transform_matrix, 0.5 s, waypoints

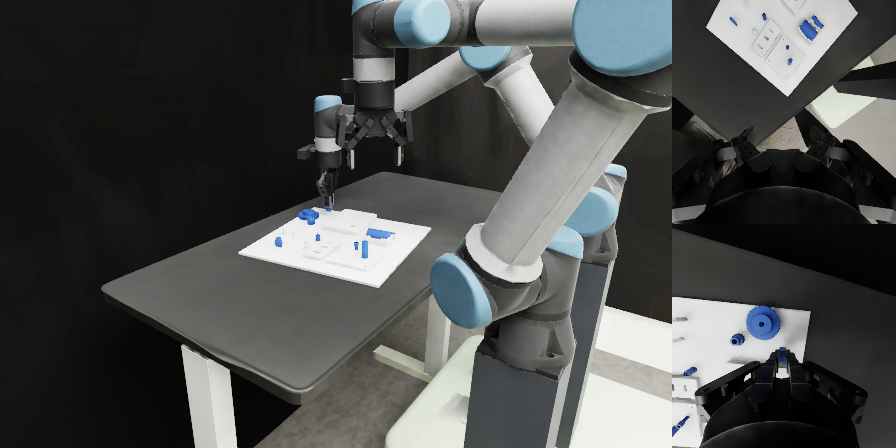R 679 -73 54, -1 0 -100, 23 -97 0, 11. L 326 254 288, -4 1 -100, -67 -74 2, 85. Camera -154 1055 527, 54 -76 -37, -81 -58 0
right matrix: 0.973 0.232 -0.005 0.679 0.232 -0.973 -0.001 -0.073 -0.005 0.000 -1.000 0.054; gripper: 0.011
left matrix: 0.742 -0.670 -0.042 0.326 -0.670 -0.742 0.007 0.254 -0.036 0.023 -0.999 0.288; gripper: 0.085

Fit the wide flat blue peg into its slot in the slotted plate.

right matrix: 0.985 0.168 -0.040 0.563 0.165 -0.984 -0.061 0.102 -0.049 0.053 -0.997 0.069; gripper: 0.000
